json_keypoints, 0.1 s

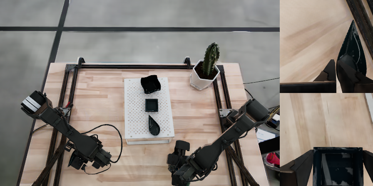R -214 -124 97, 9 40 -91, 98 -18 2, 60. L -191 311 70, -16 43 -89, 44 84 32, 1. Camera -305 24 1040, 43 0 -90, 1 -100 0
{"right": {"points": [-225.3, -171.9, 206.8, -253.9, -116.5, 96.7, -175.0, -130.7, 98.3]}, "left": {"points": [-171.7, 260.0, 177.1, -186.7, 320.3, 73.9, -196.2, 302.3, 67.0]}}

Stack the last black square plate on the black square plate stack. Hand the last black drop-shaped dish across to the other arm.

{"right": {"points": [-217.9, -166.8, 220.0, -241.4, -112.3, 110.0, -172.7, -124.6, 111.4]}, "left": {"points": [-167.2, 258.7, 184.8, -184.3, 313.3, 78.9, -191.6, 295.7, 72.8]}}
